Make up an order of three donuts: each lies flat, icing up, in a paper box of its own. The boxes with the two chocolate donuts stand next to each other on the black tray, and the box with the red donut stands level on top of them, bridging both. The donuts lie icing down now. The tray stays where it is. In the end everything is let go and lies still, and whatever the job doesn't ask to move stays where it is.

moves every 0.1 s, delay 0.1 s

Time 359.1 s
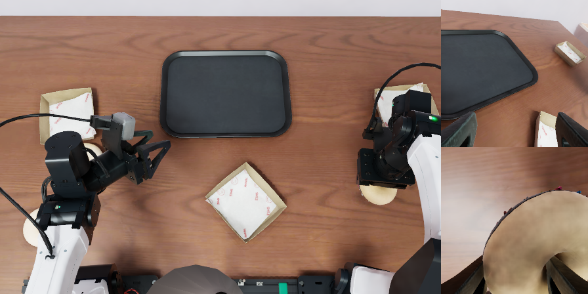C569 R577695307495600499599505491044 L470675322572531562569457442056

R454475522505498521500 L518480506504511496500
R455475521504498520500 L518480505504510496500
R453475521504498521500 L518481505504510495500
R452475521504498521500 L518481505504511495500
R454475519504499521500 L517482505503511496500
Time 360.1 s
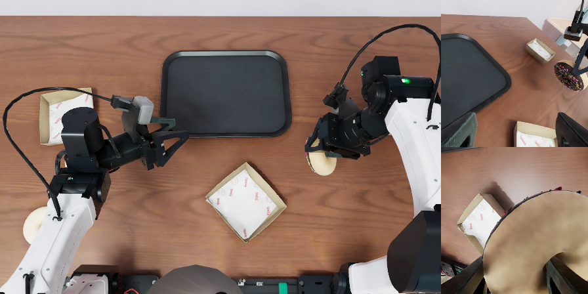C569 R547684320452588500587548494044 L481671326585524546552452429056

R452471516502498522500 L517484503503511496500
R451471516503498522500 L518485503503511496500
R450469517503498523500 L518484503504511496500
R453469515503498523500 L518485503503511495500
R453468514502497523500 L515486502503509496500
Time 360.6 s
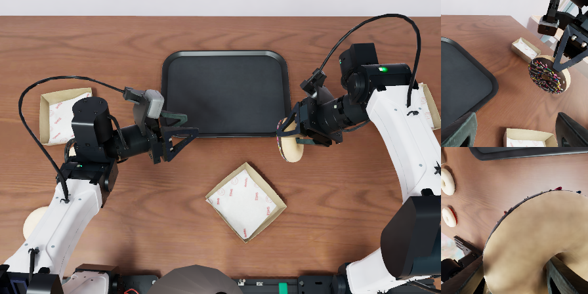C569 R532680325435576499576565496044 L486670327590521538543451424056

R452467514501497523500 L513486501502508496500
R452467513501497523500 L512486501503507497500
R455466510501497522500 L511486502503507497500
R459467507500497521500 L511487502503507497500
R464468505500497519500 L510488502503506497500
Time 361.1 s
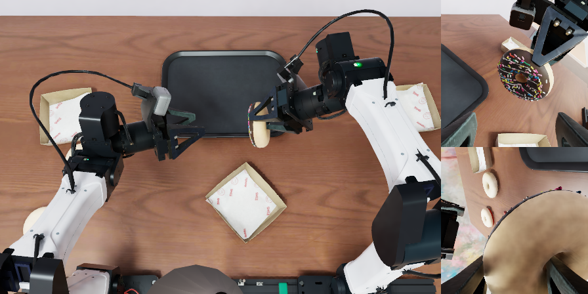C569 R517674331419559499559581498044 L489670327593518532537449422056

R469470503499498516500 L509488501503506498500
R475473502499498514500 L508488501503505498500
R479476499499497512500 L506488501503505498500
R482479498499497510500 L505489501503504499500
R483481497499497509500 L505489502503504499500
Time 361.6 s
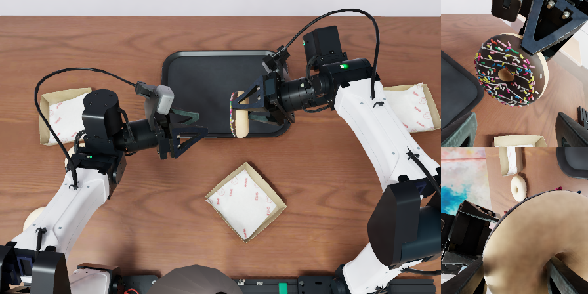C569 R508669334412547499547588499044 L491669327594517529534449421056

R485482497499497508500 L505489502503503499500
R485483496499497508500 L504492501503503499500
R486483496500497508500 L502496500
R487485495500496507500 L501497500
R490488493499496506500 L501498500
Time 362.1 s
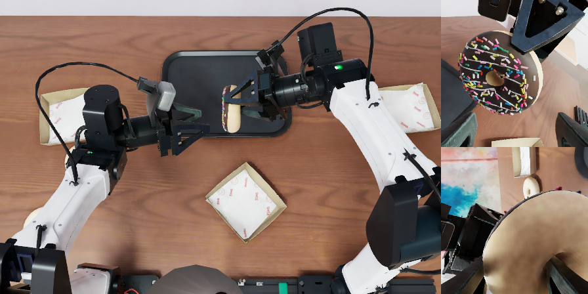C569 R504666335409541499541591499044 L492667327595515527531450419056

R492490493500496505500
R494491494500497504500
R494492494500497504500
R494492494501497503500
R494492494501497503500
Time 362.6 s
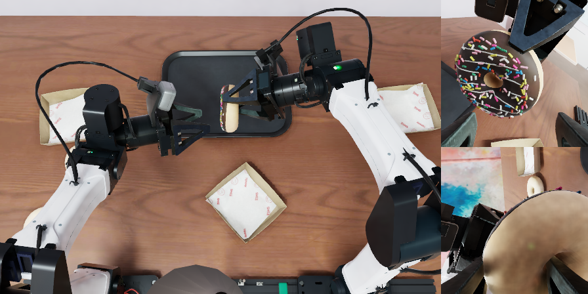C569 R503665335408539498539592498044 L492667327595515527531451419056

R495493495501497503500
R497494496501498502500
R499495498
R500496499
R500497500
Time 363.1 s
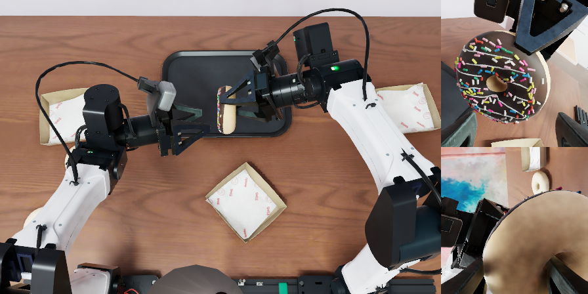C569 R502664334407537496537593498044 L492667327595515527531451419056

R500498500
R500497500
R500498500
R500497500
R500498500
R500498500
R500498500
R500498500
R500498500
R501498500 L500498502500499500500
R501498500 L501496503500498499500
R501498500 L507495503
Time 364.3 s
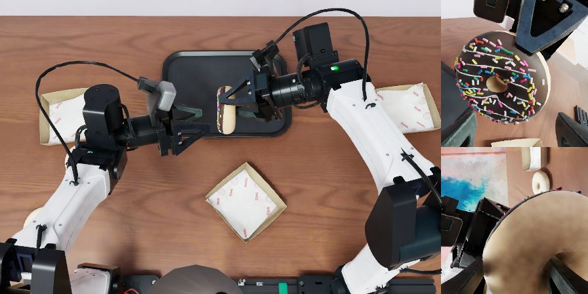C569 R502664334407537496537593499044 L492666327595515527531451418056

R501498500 L512497503498497500500
R500498500 L515500503497496500500
R500498500 L514500504498495501500
R501498500 L513502505497494501500
R500498500 L511503505497493501500
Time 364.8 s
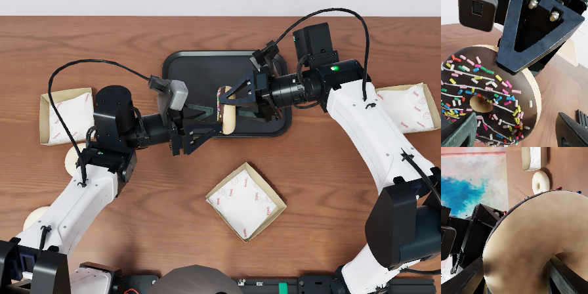C569 R502664334407537496537593499044 L498664327595514527531453417056

L507503505497494501500
L505504505497494501500
L505503505497495501500
L505503504497495501500
L505502504498495500500
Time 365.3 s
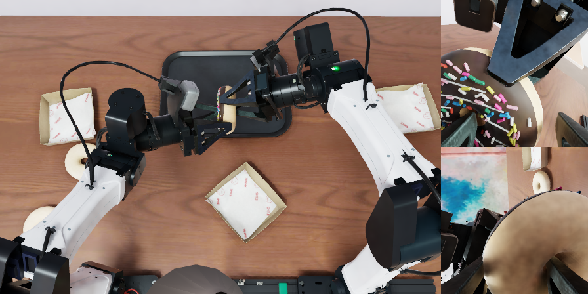C569 R502663334407537496537593500044 L503665328594516531535453419056

L505502504498495500500
L502502503498496500495
L501503502498497500495
L500502501
L501502500
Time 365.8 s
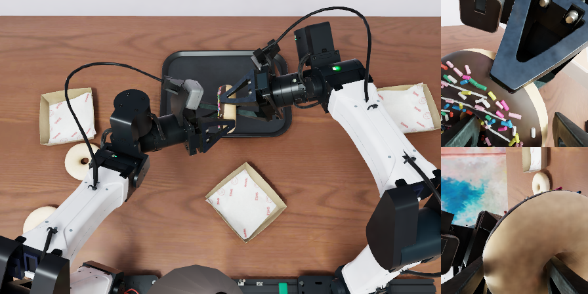C569 R502663334407538497538593500044 L504665329593516534538453420051

L501502499
L501502499
L501502499499499500495
L500502499499500500495
L500502498499501500490
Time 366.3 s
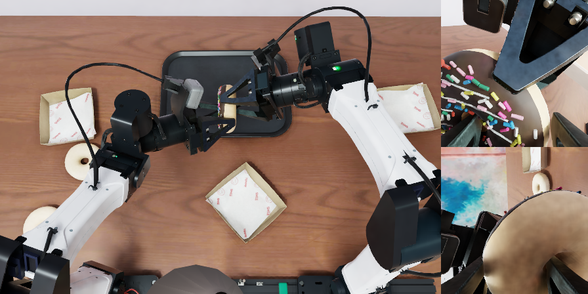C569 R502663334407538497538593500044 L504665329592516536539452421048

L501502497499501500490
L501501496500502500490
L501502496500502500495
L501501497500502500495
L501501497500502500495
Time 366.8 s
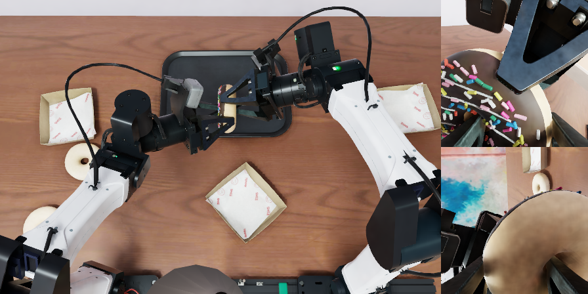C569 R502663334407538497538593500044 L504665330592517536540452422044

L501501497500502500505
L501501497
L501501497
L501501497
L501501497
L501501497
L501501497
L501501497
L501501497
R500501500499499501514 L501501497
R500501500499499501512 L501501497
R500501501500500500507
R501503503
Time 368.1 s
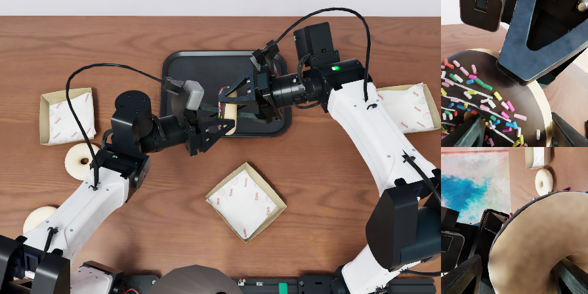C569 R502662333407536495536593499055 L504666329592517534538453421044

R502503503
R502503503
R507503506
R512503508501503499500
R517502507501503499500
R520502506501503500500 L499499502
R526502507502504500500 L499499503
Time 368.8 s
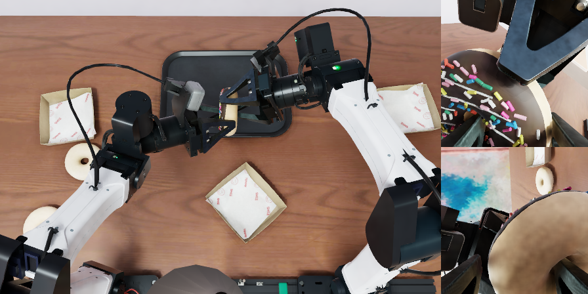C569 R503662332407535494535594498055 L504666328593516533537452420044

R531502507504504501500 L497499504
R536501504503504501500 L497499506500496501500
R537500502503503502500 L496500507501495501500
R530499504504503502500 L487501508502496504500
R522497507506503502500 L479502508502497508500
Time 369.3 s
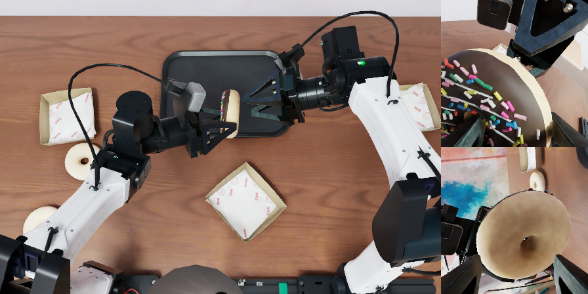C569 R514664334406535499535594495055 L505666327594517531535450421044

R517495507505503502500 L467500509506499513500
R516495506503504501500 L459490512514501515500
R514496505501504501500 L469482511518503511500
R516496506500505501500 L469484511520506512500
R519496507500506501500 L465491510517506514500
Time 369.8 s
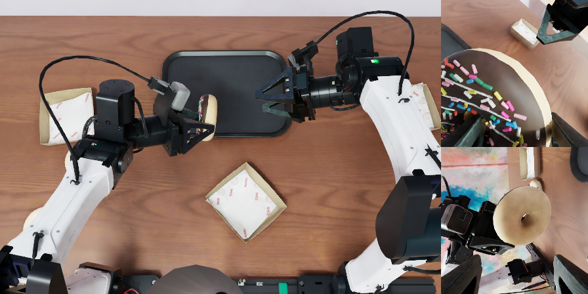C569 R519664336406534503534594498055 L493672328588535531545452425044

R520496507500506501500 L464493513517506514500
R520497507500506500500 L464497516518507516500
R521497507500506500500 L461502516517507517500
R520497507500506500500 L463502516517507516500
R519496506501506500500 L461504517516506518500
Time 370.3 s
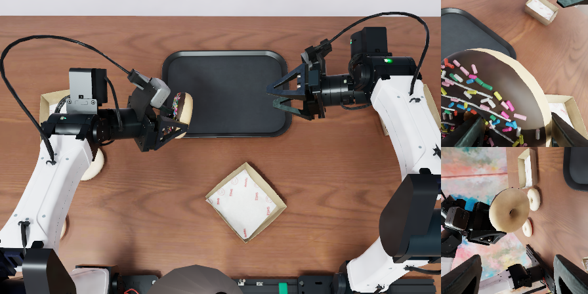C569 R525664339406534509534594496055 L479673330582549528548465420044

R517496505501505500500 L458507517515506520500
R515496504500505500500 L460507517514505519500
R515496504500505500500 L457510517513506520500
R516496505500505500500 L455512515511506521500
R515496504500505500500 L458511515510505520500
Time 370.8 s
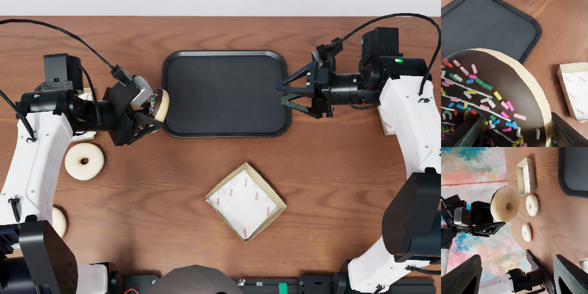C569 R529664341407534514533594494055 L463677334571564529549484414044

R512496503500504500500 L457512514510505520500
R509497502 L454513514509505521500
R507497501 L456513513507504519500
R507496501 L455514512506504520500
R507497501 L454515512506504521500
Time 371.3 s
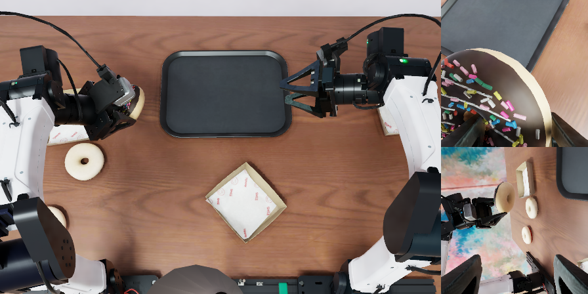C569 R530664341407534515533594494055 L449682338557576531546502411044

R507497501 L457513511505504519500
R506497501 L455515510504504520500
R503497500 L453515511505504521500
R501497499 L455514511505503520500
R501497499 L454515511505503520500
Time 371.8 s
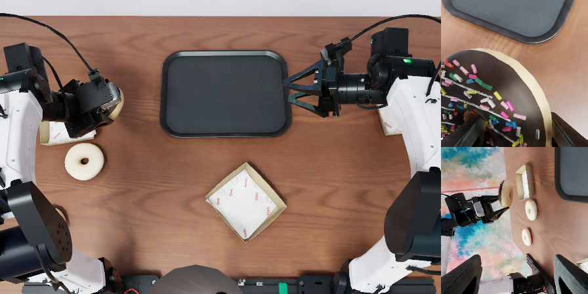C569 R532664342407534517533594493055 L436687341542585533541515410044

R501497499 L452517511504503521500
R500497499 L456516509503503519500
R500497499 L455519508502503520500
R500497499 L454521508502503520500
R500497499 L457522505501502519500
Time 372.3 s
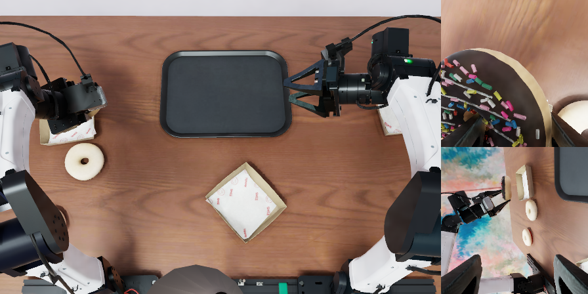C569 R532664342407534517533594492055 L420693347520589540531533411044

R500497499 L461526500499502517500
R500497499 L466528496498502515500
R500497499 L470529494496501513500
R500497500 L473527493496501512500
L477523494496500510500
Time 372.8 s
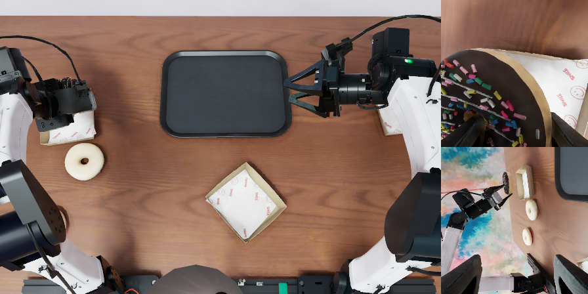C569 R532663342407534517533594492055 L410698350506590544522541412044

L481522492496500508500
L484521492496499507500
L486521491496499506500
L487521491496499505500
L488521491496499505500
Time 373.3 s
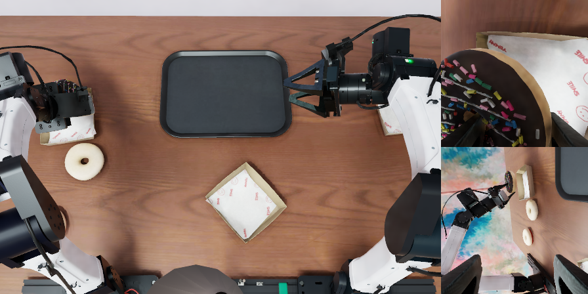C569 R532663342407534517533594493055 L405702351498589545517545412044

L488521491496499505500
L490518491496499504500
L492515491496499502500
L493512491496499501500
L493512491496499501500
